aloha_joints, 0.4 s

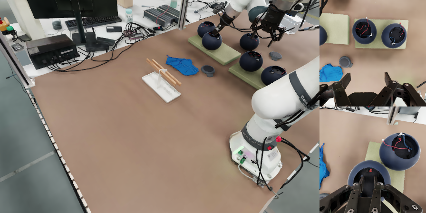R joints 44 56 2 -60 -17 133 41, 630 52 127, 34 7 -94, 22 -98 1, 31. L joints -21 -16 -30 -134 -8 120 41, 290 165 286, 0 0 -100, -100 -9 0, 88. Camera -35 1135 764, 46 -46 -76, -63 -77 9
[-0.359, -0.284, -0.520, -2.341, -0.148, 2.088, 0.711, 1.00, 0.769, 0.976, 0.028, -1.047, -0.298, 2.323, 0.723, 0.36]

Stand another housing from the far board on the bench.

[-0.359, -0.284, -0.520, -2.341, -0.148, 2.088, 0.711, 1.00, 0.768, 0.985, 0.028, -1.036, -0.295, 2.323, 0.721, 0.78]
